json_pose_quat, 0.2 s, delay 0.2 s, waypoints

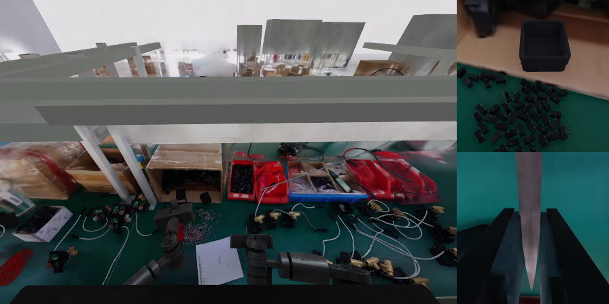R 366 -87 61, 42 -1 -91, 2 100 -1, 7. L 522 255 94, 84 23 -50, 27 -96 0, 82. Base. Camera 71 -2 787, 78 0 -62, 0 -100 0
{"right": {"position": [0.366, -0.087, 0.061], "rotation": [0.215, 0.010, 0.977, -0.005], "gripper": 0.007}, "left": {"position": [0.522, 0.255, 0.094], "rotation": [0.067, -0.857, -0.116, -0.497], "gripper": 0.082}, "base": [0.000, 0.000, 0.000]}

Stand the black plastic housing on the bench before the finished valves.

{"right": {"position": [0.365, -0.087, 0.061], "rotation": [0.214, 0.006, 0.977, 0.001], "gripper": 0.004}, "left": {"rotation": [0.068, -0.857, -0.115, -0.497]}, "base": [0.018, 0.000, 0.000]}
